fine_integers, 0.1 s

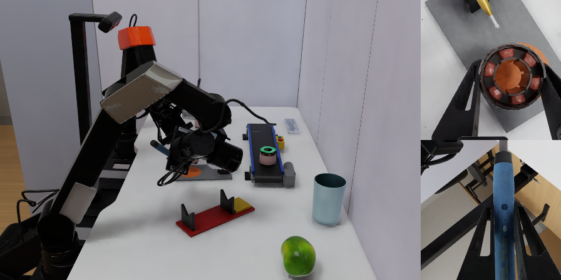R 222 -145 121, -43 75 -50, -17 -62 -77, 15. L 264 -4 54, 58 -29 -76, -45 -89 1, 43. Camera 354 -1099 573, -3 92 -40, 100 4 0
22237,-14503,12102,-21581,-496,5976,1457,26379,-370,5448,27323,-6414,9972,4290

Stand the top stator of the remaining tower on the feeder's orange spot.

22209,-14492,12077,-21579,-493,5987,0,25875,-1440,4227,27326,-6732,9847,3508
